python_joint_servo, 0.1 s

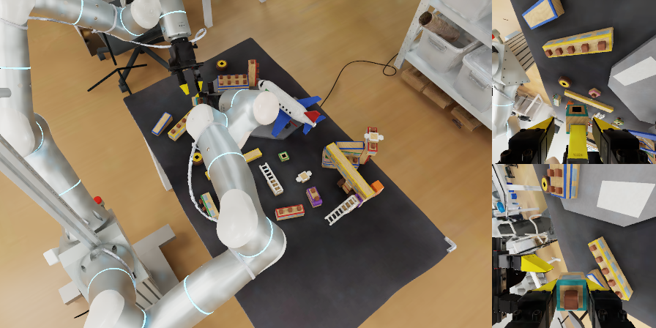R joints 17 -69 22 88 -11 58 52, 545 229 160, -21 79 -57, -27 -61 -75, 31. L joints -15 -29 37 99 -22 15 -76, 549 270 178, -22 -79 -57, 94 -1 -34, 45. Camera 181 -611 1260, 28 41 -87, 83 -56 0
right.servo_j([0.292, -1.198, 0.376, 1.534, -0.192, 1.011, 0.915])
right.gripper.move(0.031)
left.servo_j([-0.261, -0.502, 0.648, 1.721, -0.379, 0.267, -1.331])
left.gripper.move(0.045)

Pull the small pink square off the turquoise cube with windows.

right.gripper.move(0.000)
left.servo_j([-0.252, -0.490, 0.655, 1.683, -0.370, 0.232, -1.337])
left.gripper.move(0.046)
